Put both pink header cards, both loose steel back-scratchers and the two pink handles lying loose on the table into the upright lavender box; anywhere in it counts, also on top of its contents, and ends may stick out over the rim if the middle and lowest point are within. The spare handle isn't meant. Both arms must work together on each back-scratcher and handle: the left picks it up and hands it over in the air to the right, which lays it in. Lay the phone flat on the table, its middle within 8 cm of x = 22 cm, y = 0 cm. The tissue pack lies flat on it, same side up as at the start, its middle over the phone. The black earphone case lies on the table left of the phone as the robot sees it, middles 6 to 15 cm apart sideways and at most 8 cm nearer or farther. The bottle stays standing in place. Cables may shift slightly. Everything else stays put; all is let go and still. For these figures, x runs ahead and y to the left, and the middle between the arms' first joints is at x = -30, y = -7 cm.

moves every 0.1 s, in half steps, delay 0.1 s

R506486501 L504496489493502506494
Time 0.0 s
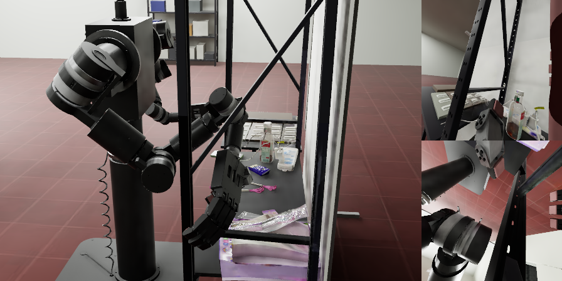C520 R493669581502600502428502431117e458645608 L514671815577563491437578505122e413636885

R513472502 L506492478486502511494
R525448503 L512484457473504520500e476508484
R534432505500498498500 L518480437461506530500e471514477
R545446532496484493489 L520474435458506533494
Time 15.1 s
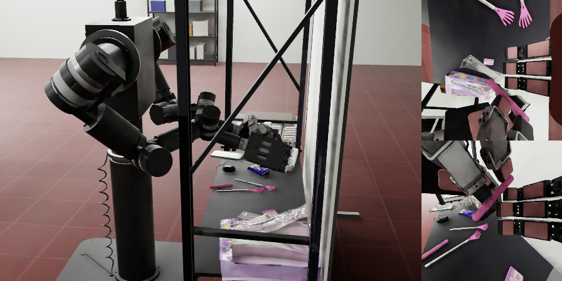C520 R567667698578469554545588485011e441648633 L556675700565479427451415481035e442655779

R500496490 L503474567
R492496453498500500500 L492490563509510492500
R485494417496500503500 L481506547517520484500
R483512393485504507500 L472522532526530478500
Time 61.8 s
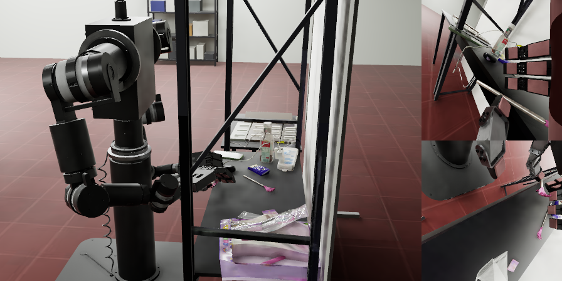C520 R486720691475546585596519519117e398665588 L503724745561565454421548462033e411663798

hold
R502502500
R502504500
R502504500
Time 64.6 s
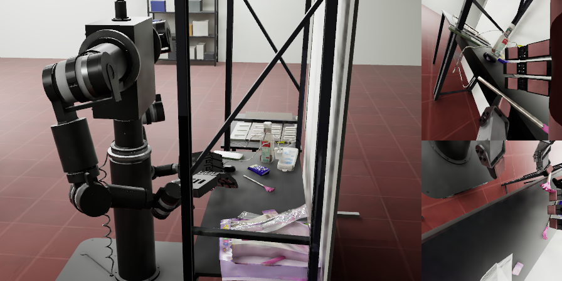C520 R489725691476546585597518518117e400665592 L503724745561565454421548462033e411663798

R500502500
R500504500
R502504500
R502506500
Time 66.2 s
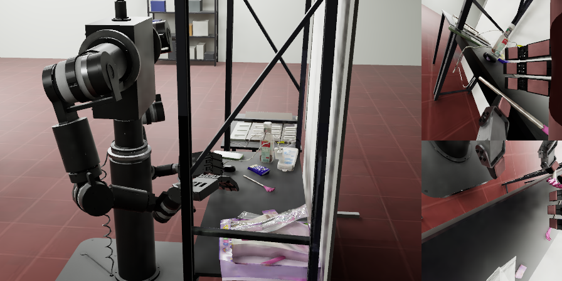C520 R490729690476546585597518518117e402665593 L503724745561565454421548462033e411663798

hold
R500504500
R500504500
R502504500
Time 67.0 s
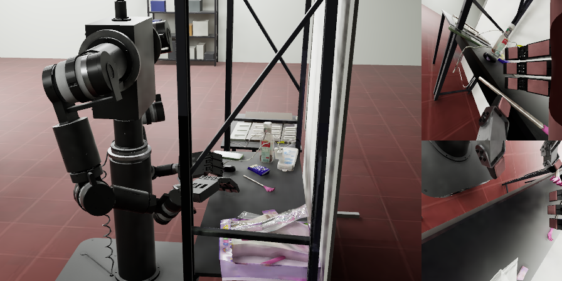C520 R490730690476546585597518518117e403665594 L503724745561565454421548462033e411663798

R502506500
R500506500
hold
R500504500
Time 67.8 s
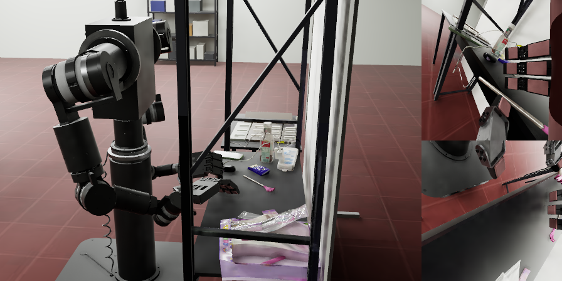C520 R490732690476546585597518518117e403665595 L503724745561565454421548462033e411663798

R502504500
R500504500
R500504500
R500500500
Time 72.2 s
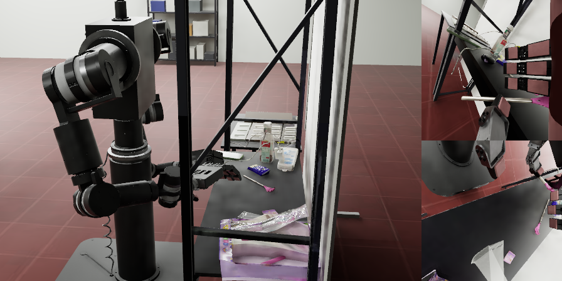C520 R493713687469547583595522523117e410663578 L504721745561564454421548462033e409662800

R544454493486474501500
R545460499486476501500
R543468510486478503500
R544474518486476501500e577480540
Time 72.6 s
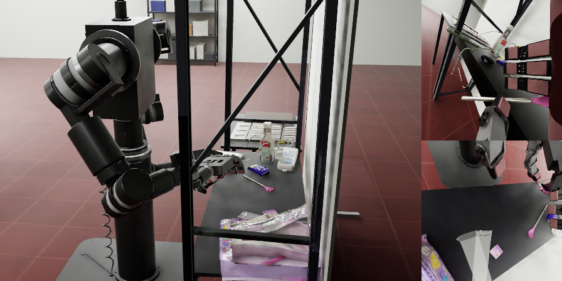C520 R501705687453552571588529537117e434657570 L504721745561564454421548462033e409662800

R533486522490482500500e547492552
R521492524494490501500
R509500523496494501500
R504506520
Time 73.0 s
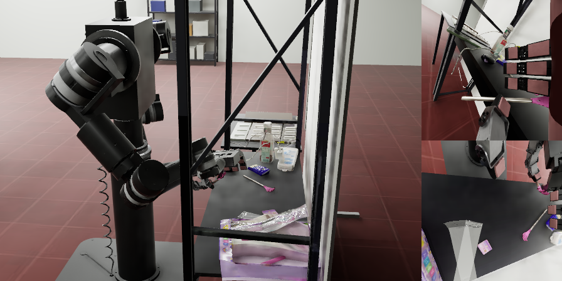C520 R506702691445557561583533545117e445654577 L504721745561564454421548462033e409662800

R500506510e488510523
R499500504e487508515
hold
hold
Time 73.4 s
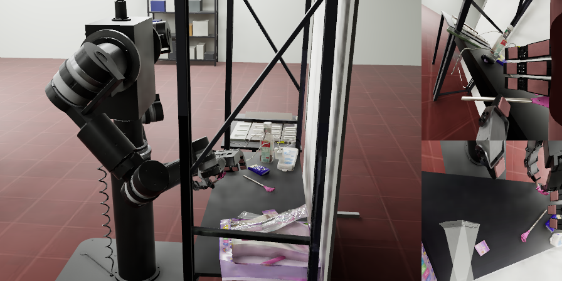C520 R507703693444557561583533546117e444655580 L504721745561564454421548462033e409662800

hold
R502502500 L500500500500500500489
R502504500 L500500500500500500489
R502504500500502500500
R502504502e488506511 L500502500
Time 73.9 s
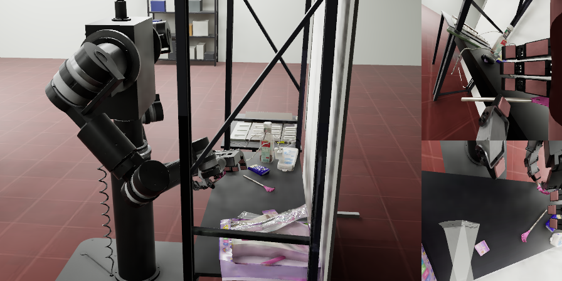C520 R507703693445557561583533545117e444655581 L504721745561564454421548462022e409662800

R502504502e488506513
R500504500
R500506500
R500506500
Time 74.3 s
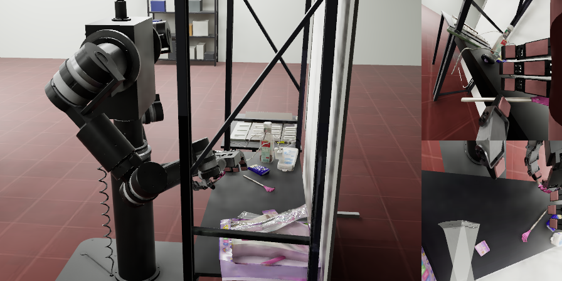C520 R507704693445557561583532545117e443656582 L504722745561565454421548462021e409662799

R500504500
R500504500
R500506500
R500504500
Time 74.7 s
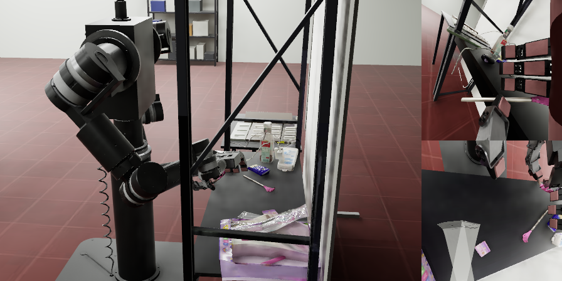C520 R507705693445557561583532545117e443656583 L504722745561565454421548462021e409662799

R500504500
R500504500
R500504500
R500506500
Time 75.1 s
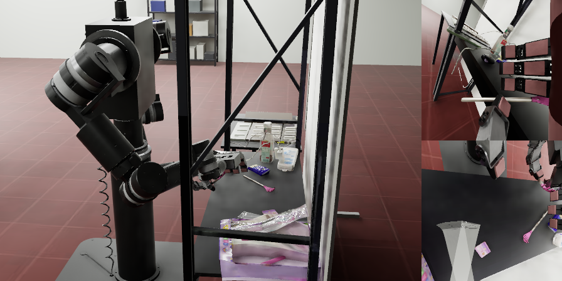C520 R507706693445557561583532545117e442656583 L504722745561565454421548462021e409662799

R500506500e491504508
R500504500
R500504500
R500504500
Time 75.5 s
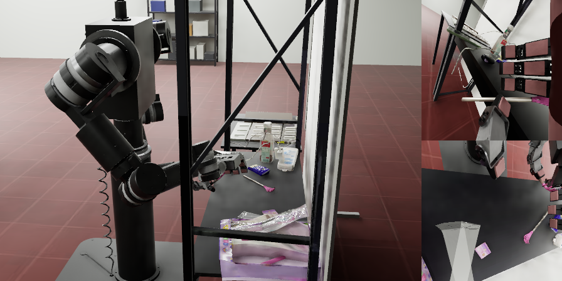C520 R507707693445557561583532545117e442657584 L504722745561565454421548462021e409662799

R500504500
R500504498
R498506498
R498506498
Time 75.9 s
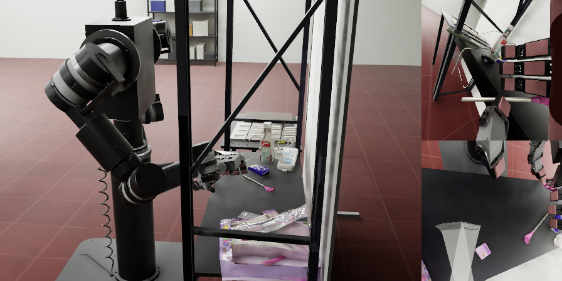C520 R507708693445557561583532545117e441657584 L504722745561565454421548462021e409662799

R499504496
R499504496
R500504498
R500504498
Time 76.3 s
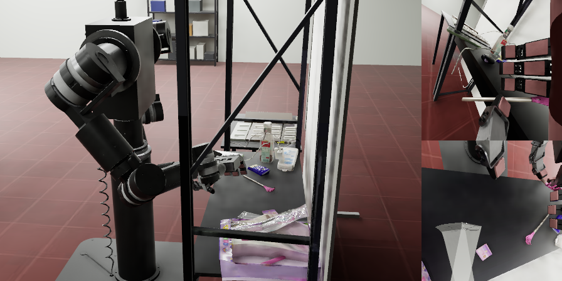C520 R507709692445557561583532545117e441657584 L504722745561565454421548462021e409662799

R500504498
R500504498
R499504496
R499504496
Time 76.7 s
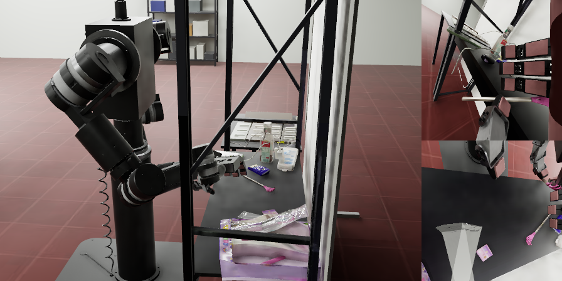C520 R507709692445557561583532545117e441657584 L504722745561565454421548462021e409662799

R499504496
R497504496
R497504496
R499504496
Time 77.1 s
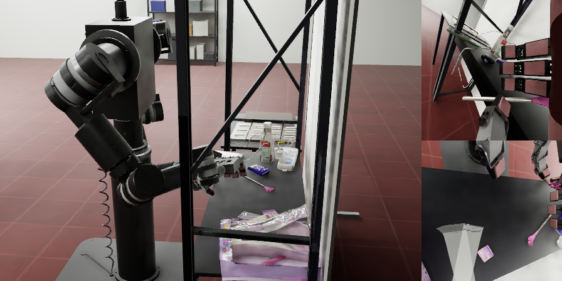C520 R506710691445557561583533545117e440657583 L504722745561565454421548462021e409662799

hold
R500502498
R498502498
R497502496
R497504496
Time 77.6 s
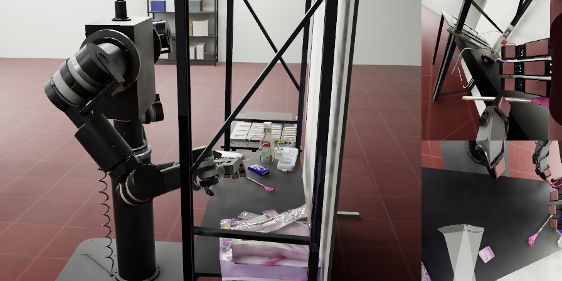C520 R506711690445557561583533545117e440658583 L504722745561565454421548462021e409662799

R499504496
R499504496
R497504496
R497502496
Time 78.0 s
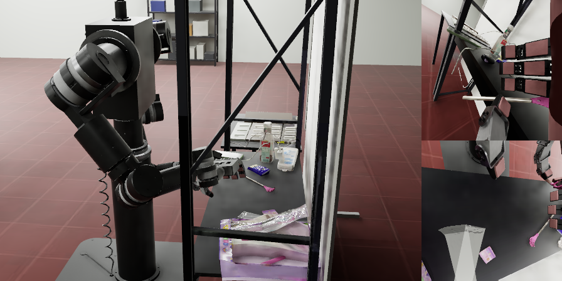C520 R505712690445557561583533545117e439658583 L504722745561565454421548462021e409662799

hold
R500502498
R498504498
R498504498
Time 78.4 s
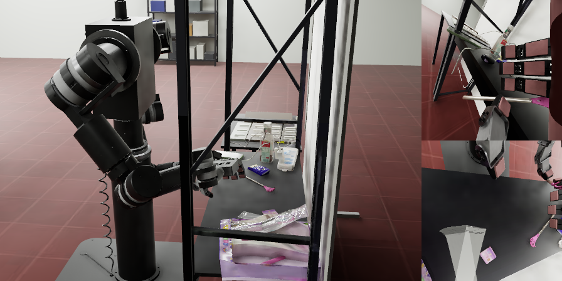C520 R505712689445557561583532545117e439658582 L504722745561565454421548462021e409662799

R497504496
R497504496
R497504496
R497504496
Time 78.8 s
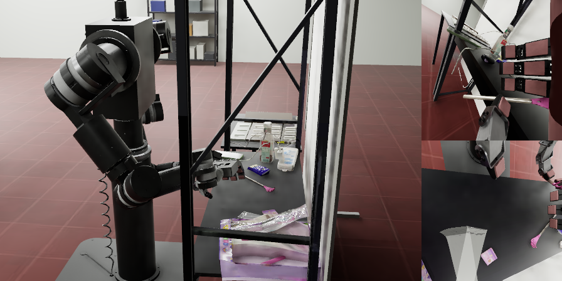C520 R505713689445557561583533545117e438658582 L504722745561565454421548462021e409662799

R497504496
hold
R498502498
hold
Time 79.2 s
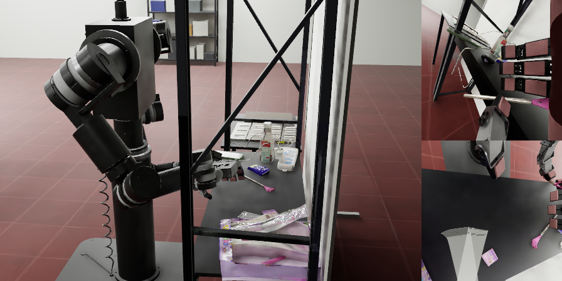C520 R504713688445557561583533545117e438658582 L504722745561565454421548462021e409662799

R498504498
R497504496
R497504496
R498504498
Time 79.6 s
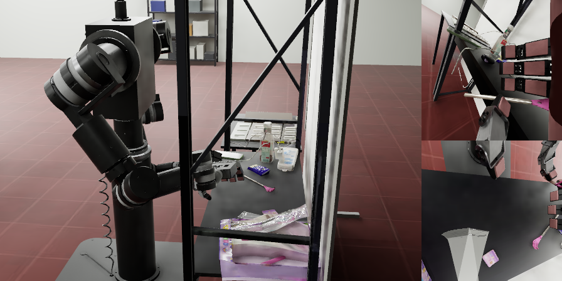C520 R504714688445557561583533545117e437658581 L504722745561565454421548462021e409662799

R498504498
R497504496
R498502498
R498502498
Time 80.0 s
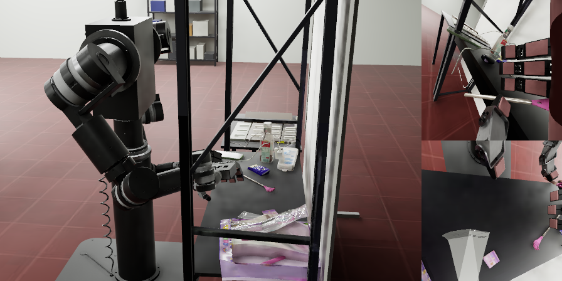C520 R503714688445557561583533545117e437659581 L504722745561565454421548462021e409662799

R498504498
R497504496
R497504496
R498504498
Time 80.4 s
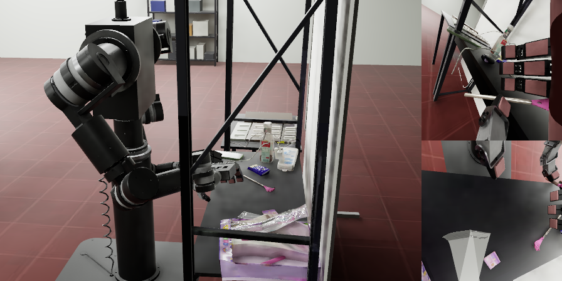C520 R502715687445557561583533545117e436659581 L504722745561565454421548462021e409662799

R498504498
R497504496
hold
hold
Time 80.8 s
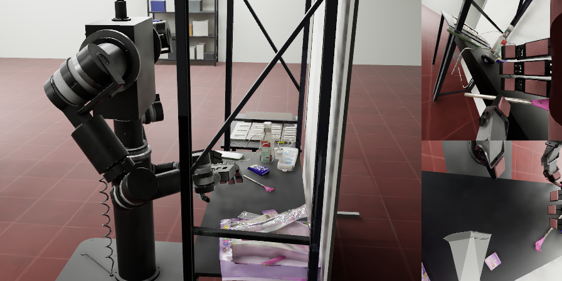C520 R502716687445557561583533545117e436659581 L504722745561565454421548462021e409662799

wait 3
R500496490
R502494479502500500500
R506478478
R507462482
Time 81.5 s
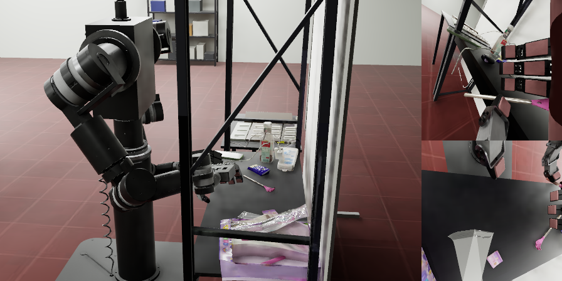C520 R502714684445556561583532545117e435659578 L504722745561565454421548462021e409662799

R509454492
R510450498
R508458509
R505470515
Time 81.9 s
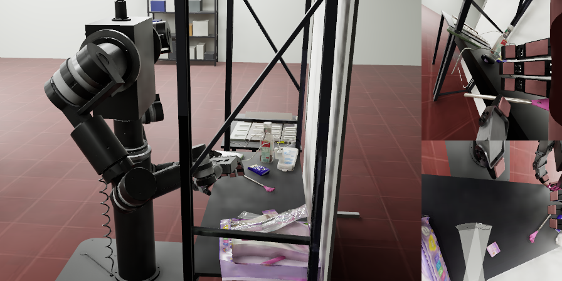C520 R504705683445556562583532545117e437657575 L504722745561565454421548462021e409662799

R500486512
R501496504
hold
hold
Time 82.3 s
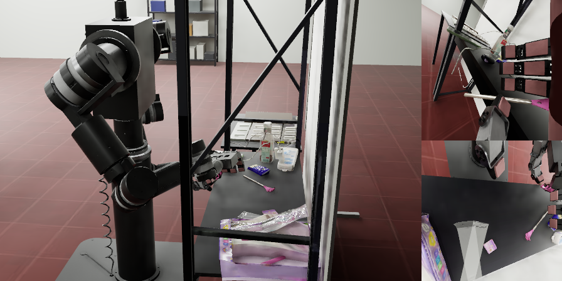C520 R504702685445556562583532545117e438657575 L504722745561565454421548462021e409662799

L500500500502500500500
L500502498504502501500
L499504496506502501500
L500504498506502501500e485494489
L499502496506504501500e482492489
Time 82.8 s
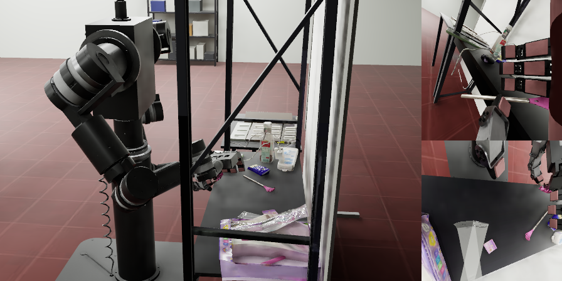C520 R504702685445556562583532545117e438657575 L504722744561566456421549465021e409662800

L498504500507502503500
hold
hold
hold
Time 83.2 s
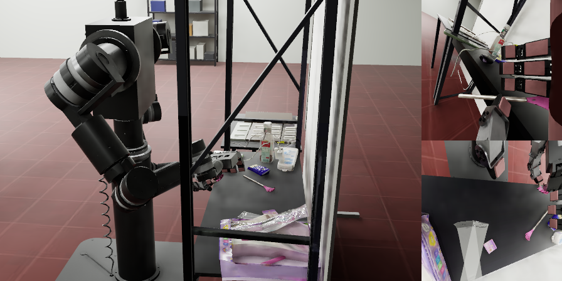C520 R504702685445556562583532545117e438657575 L504722744559568457420549467021e406661799

hold
R504500487
R505500476500502500500
R513500453
R518502435500504500500
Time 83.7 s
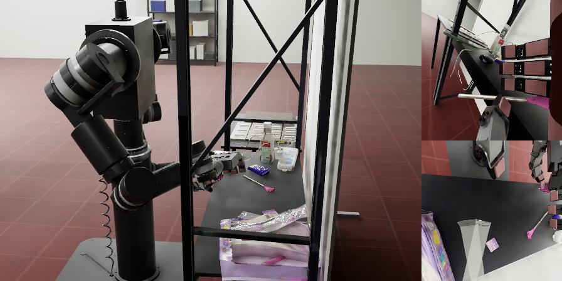C520 R505702681445556562584532545117e437656573 L504723744559568457419549467021e406661799

R522502426
R520500427498504502500
R516500446
R509500465
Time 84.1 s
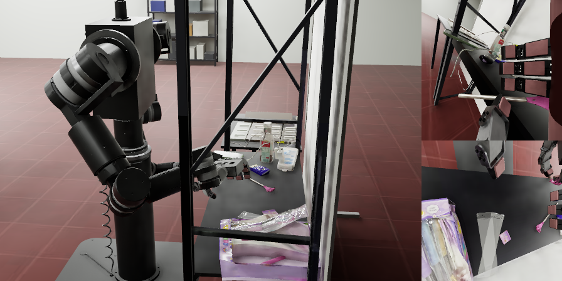C520 R509702667446556563584533542117e436655565 L504723744559568457419549467021e406661799

R505500485
R503500495
hold
hold
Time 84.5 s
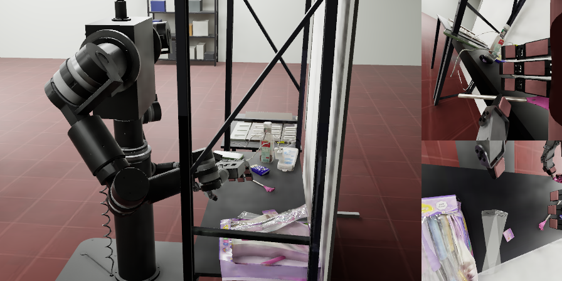C520 R510702664447556563584533542117e436654563 L504723744559568457419549467021e406661799

L500500498508502498500
L500500498514502499500
L500500498516504501505
L498500498518504500505
L498502498520504500500
